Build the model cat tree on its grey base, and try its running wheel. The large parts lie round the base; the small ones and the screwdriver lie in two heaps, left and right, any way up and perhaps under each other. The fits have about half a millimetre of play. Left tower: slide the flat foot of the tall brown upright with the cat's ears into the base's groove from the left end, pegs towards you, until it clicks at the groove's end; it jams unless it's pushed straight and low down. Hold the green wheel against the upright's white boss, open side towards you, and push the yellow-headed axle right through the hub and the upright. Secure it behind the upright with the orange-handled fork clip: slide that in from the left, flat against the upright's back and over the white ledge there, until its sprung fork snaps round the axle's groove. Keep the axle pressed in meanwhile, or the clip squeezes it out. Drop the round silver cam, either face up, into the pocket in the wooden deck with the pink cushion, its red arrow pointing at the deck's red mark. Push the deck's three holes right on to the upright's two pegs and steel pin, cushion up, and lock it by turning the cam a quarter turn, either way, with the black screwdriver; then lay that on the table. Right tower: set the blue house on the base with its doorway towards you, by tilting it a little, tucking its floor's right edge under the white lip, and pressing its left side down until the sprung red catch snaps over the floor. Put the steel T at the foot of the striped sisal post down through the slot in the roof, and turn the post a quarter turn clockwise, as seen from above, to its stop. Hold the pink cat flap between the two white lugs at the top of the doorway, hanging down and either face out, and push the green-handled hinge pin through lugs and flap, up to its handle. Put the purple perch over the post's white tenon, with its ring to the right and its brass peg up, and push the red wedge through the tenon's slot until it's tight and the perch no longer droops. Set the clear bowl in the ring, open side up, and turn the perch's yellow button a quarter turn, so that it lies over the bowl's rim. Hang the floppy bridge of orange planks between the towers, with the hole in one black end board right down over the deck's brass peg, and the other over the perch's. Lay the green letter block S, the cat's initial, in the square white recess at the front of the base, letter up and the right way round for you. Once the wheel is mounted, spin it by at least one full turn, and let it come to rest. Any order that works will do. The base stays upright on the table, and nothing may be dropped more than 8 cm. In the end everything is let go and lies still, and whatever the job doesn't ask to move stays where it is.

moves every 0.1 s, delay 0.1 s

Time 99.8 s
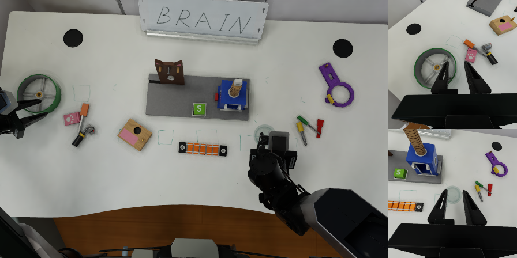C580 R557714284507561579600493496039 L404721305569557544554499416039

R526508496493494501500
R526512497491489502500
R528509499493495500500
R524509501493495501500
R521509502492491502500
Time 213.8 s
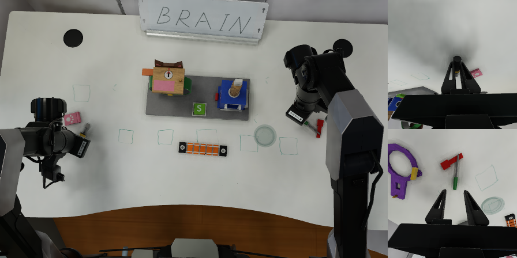C580 R582726300520597484436500423044 L427734284507599515409501541015

L500479501
L500476505
L499483504
L499491504
L500496502
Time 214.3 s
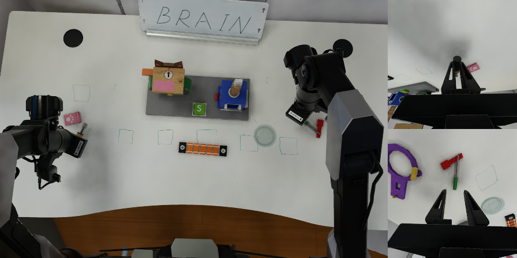C580 R582726300520597484436500423044 L427728283507599514409501541015

L500497501
L499497502
L499497501
L500498502
hold
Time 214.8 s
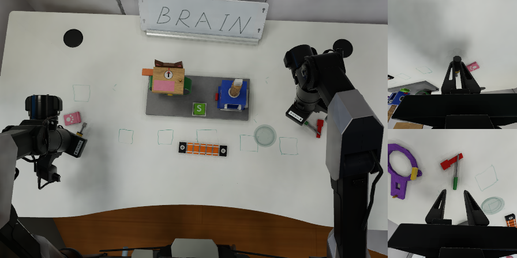C580 R582726300520597484436500423044 L427727283507599514409501541015

hold
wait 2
L504491502502508499490
L508482505504515498490
L511478508506518497490
L512478509507518497490
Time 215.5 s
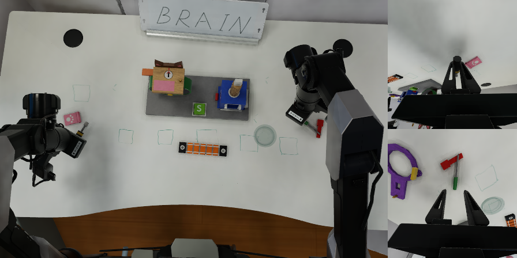C580 R582726300520597484436500423044 L429723284511598516415501553015

L512481508507518497490
L512482508507518497490
L512483507506517497490
L512483507507517497490
L512484508508518498490
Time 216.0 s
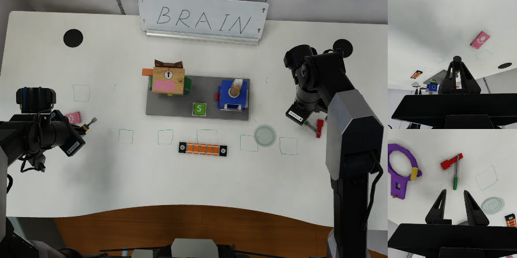C580 R582726300520597484436500423044 L434715288522595521437498578015

L512485508508518498490
L513486507508517498490
L512486507508517498490
L512486506508517498490
L511487507508517498490
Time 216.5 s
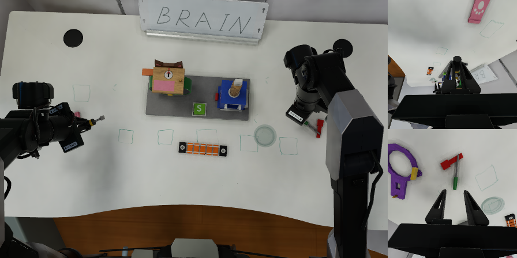C580 R582726300520597484436500423044 L440708291532591525464488593015

L512488507509517498490
L512488507509517498490
L512488506509517499490
L511488507510516499490
L512489507510516498490
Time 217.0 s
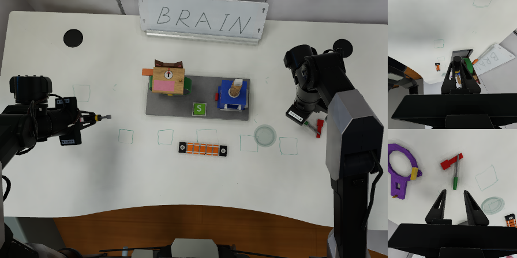C580 R582726300520597484436500423044 L445702294543586527493473596015

L512489507510516498490
L512490507510516499490
L512491506510516499490
L512491506510516499490
L511492506511515499490
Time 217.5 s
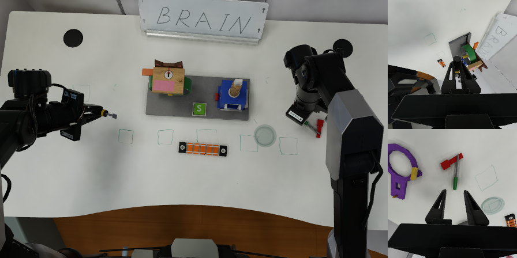C580 R582726300520597484436500423044 L451696297553580529520455587015

L512493506511515499490
L512494505511515499490
L512493507511515499490
L511493507511515499490
L511494507512515499490
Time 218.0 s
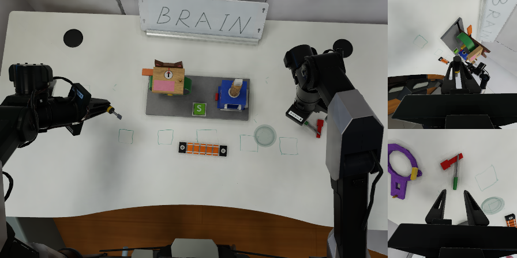C580 R582726300520597484436500423044 L456692299562573529541439568015

L511495507512514499490
L512495506512514499490
L512494507513514499490
L508498505507508499490
L503501502
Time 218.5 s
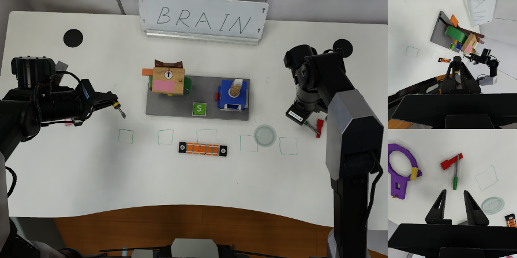C580 R582726300520597484436500423044 L461688302570566528553426542015

L502502501
L501502500
L501502500
L501502500
hold
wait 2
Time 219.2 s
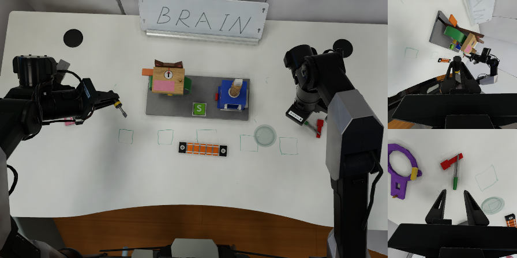C580 R582726300520597484436500423044 L461688302571565527553426541016

hold
L505497502506506500490
L509494505511512500490
L510493507513513499490
L510494507513512499490
L510496506513512499490
L510495507514513499490
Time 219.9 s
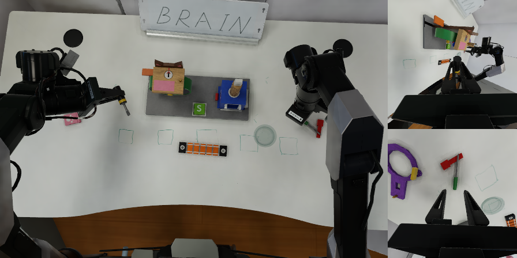C580 R582726300520597484436500423044 L466685304577559525557419514015

L510495507515512500490
L510495507514511499490
L511495506514512499490
L510495507515511499490
L510496507515511499490
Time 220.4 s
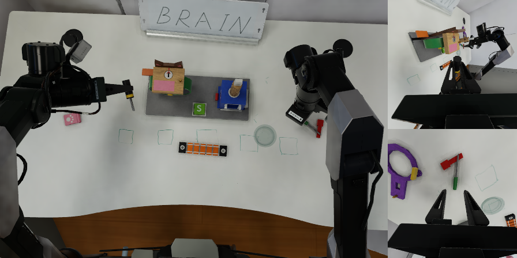C580 R582726300520597484436500423044 L471682307584550522554419479015

L510496506515511499490
L510497507515511499490
L510497507515511498490
L510498507515510498490
L510498507515510499490
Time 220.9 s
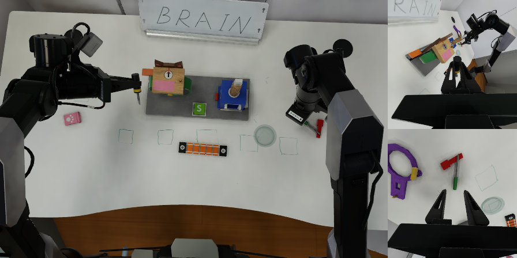C580 R582726300520597484436500423044 L476680310589541517544427447015

L510498506516510498490
L510498507515509498490
L510500506515509498490
L511499507516509498490
L510499507516509498490
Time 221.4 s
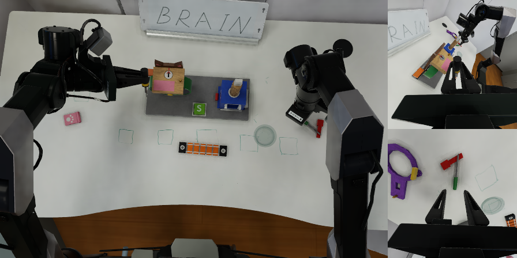C580 R582726300520597484436500423044 L481678312594533512529445422015

L510499507516509497490
L510500507516509497490
L510502506516508497490
L511502506516508497490
L511502506517508497490
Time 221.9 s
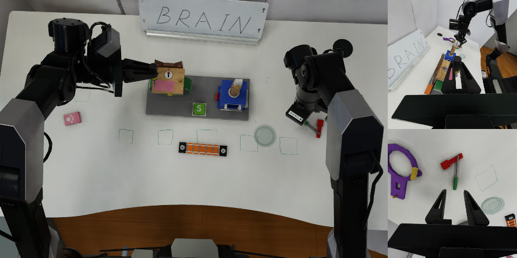C580 R582726300520597484436500423044 L486677315597524505513471405015

L510503507516507497490
L508504506513506497490
L506504505509505498490
L506504504508504498490
L506504504509504498490
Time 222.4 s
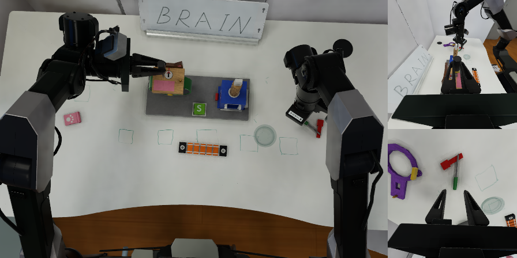C580 R582726300520597484436500423044 L490677317598518500501494400016

L506506503510504498490
L505505503507503498490
L503503502503502499490
L501501501
hold
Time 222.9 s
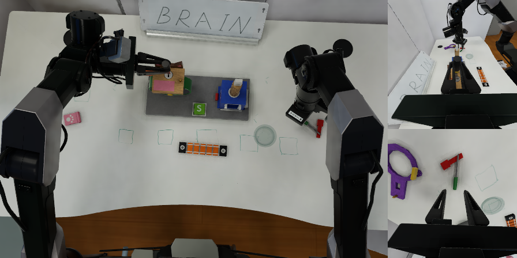C580 R582726300520597484436500423044 L492679318599515496495507400016

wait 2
L500503499
L499506499499501501490
L499506498
L500504500
hold
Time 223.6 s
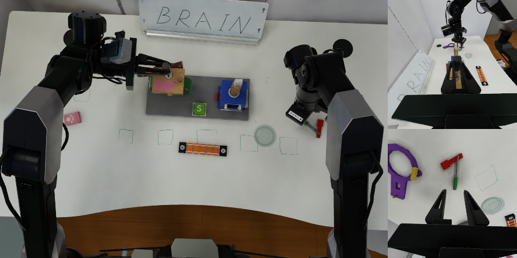C580 R582726300520597484436500423044 L492681318599516495494506400016

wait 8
L500501501
L500501501501501501490
L500502501
L500502501
L500503501
L500504500
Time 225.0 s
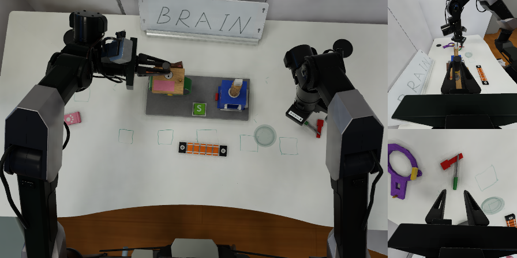C580 R582726300520597484436500423044 L492681318599516494493506400016

L500505500
L500505500
L500504500
L500502500
hold
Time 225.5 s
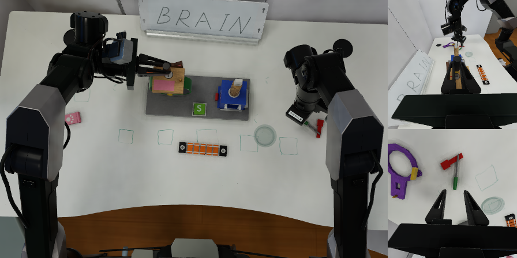C580 R582726300520597484436500423044 L492682318599516494493507400016

hold
hold
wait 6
L499502502499497500490
L499502504499495500490
L499501502501490500490
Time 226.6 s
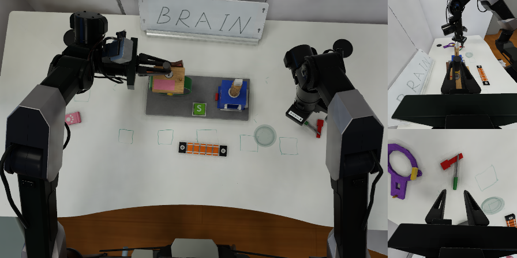C580 R582726300520597484436500423044 L493682319599515496495506400016

L500500501501485500490
L500500498501482500490
L500501498501482500490
L500501498501482500490
L500500499501483500490
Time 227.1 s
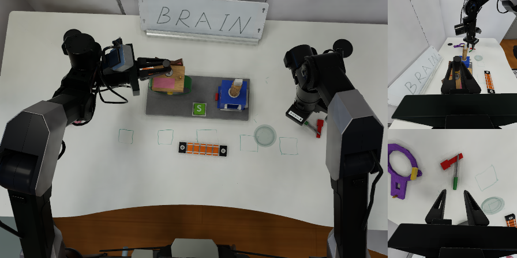C580 R582726300520597484436500423044 L492682320597514521521505402016

L499500499501483500490
L499500499500483499490
L499500500500482499490
L499500499500483500490
L499500499500483500490
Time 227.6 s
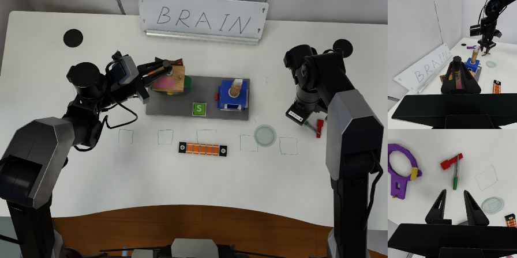C580 R582726300520597484436500423044 L492682320586512549549505413016

L500500500500483499490
L500500499500483499490
L500500499500483499490
L500500499500483499490
L500500498500484499490
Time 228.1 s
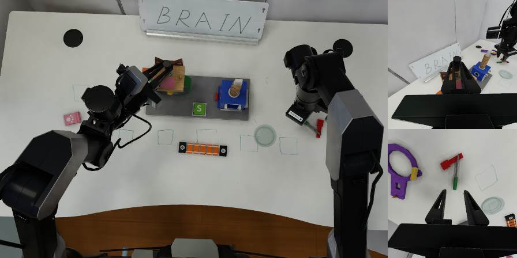C580 R582726300520597484436500423044 L492682321568511573573505431015

L501501498500484499490
L501501498499484499490
L501501498500484499490
L502500499500485498490
L502500499500485498490
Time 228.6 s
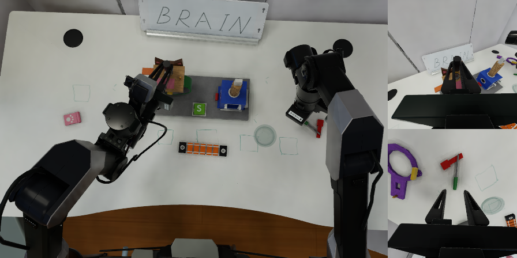C580 R582726300520597484436500423044 L492683321543511590590503456015

L502499499500484499490
L502498499500484499490
L502498499501485498490
L502497500501484498490
L502498500501484498490
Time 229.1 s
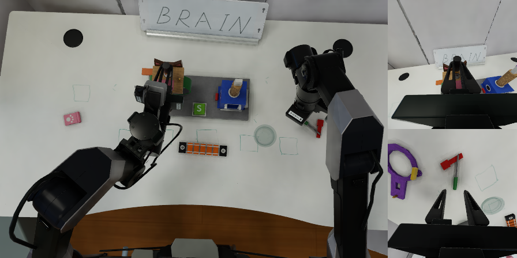C580 R582726300520597484436500423044 L491684321515511598599502484016

L503497500501491499490
L503498500
L501497500
L500497500
L499497500
L499497501
L499497501
L500497500
L500498500
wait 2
L501498500500504502490
L502497499500507505490
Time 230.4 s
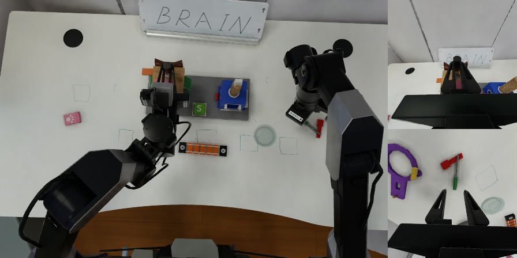C580 R582726300520597484436500423044 L492684321505511599600502495016

L500495499500505504490
L499492499
L500486499
L500481498
L500485498
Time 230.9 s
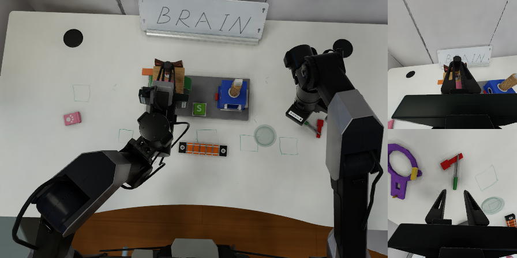C580 R582726300520597484436500423044 L492681320509512599599506490016

L500489499
L500497500
hold
hold
L490490493492500500490
L480481486484499500490
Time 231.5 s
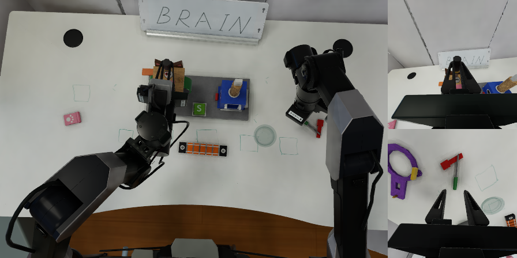C580 R582726300520597484436500423044 L491679320509514599599507490016

L473471482484499498490
L471468483486498497490
L470481482484498498490
L471488482483498499490
L471495483483498499490
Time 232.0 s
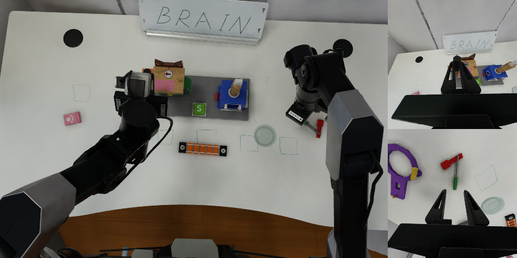C580 R582726300520597484436500423044 L480676311507546589599505489016

L472499484483498499490
L471505483482498500490
L471509483482498500490
L472513483482497499490
L472516483482497500490
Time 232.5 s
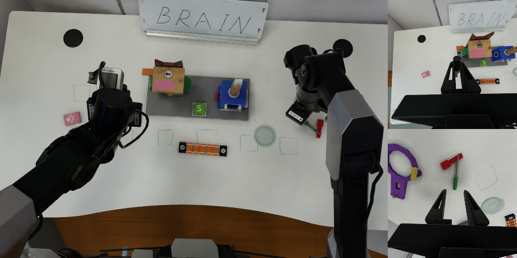C580 R582726300520597484436500423044 L466680303505572569599503490016

L472520484481498500490
L473522484481498500490
L481515491489498500490
L483519491489498501490
L480525486485499501490
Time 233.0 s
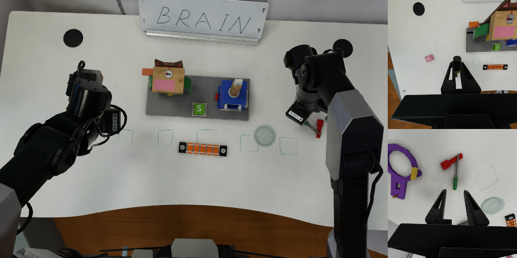C580 R582726300520597484436500423044 L455687296503588547600501492016

L482523488486498501490
L482524490487498500490
L481528488485499500490
L481527488486498501490
L482530487486498501490
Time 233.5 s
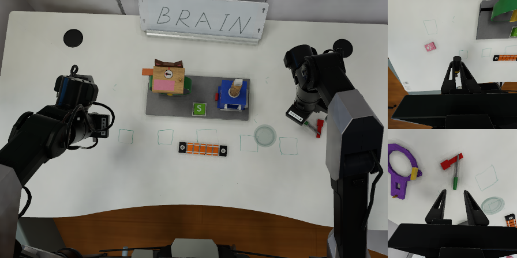C580 R582726300520597484436500423044 L447698290501596527600501493016

L482532486486498500490
L481533486485498500490
L482535485485498501490
L483537486485498501490
L483539485485499500490
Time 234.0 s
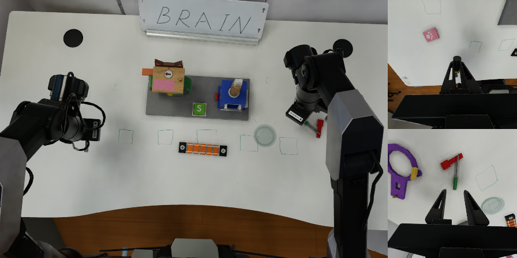C580 R582726300520597484436500423044 L439710286499600507600501494016

L488527489489499500490
L490526490491498500490
L492526492492499500490
L491527491492499500490
L493525492493499500490
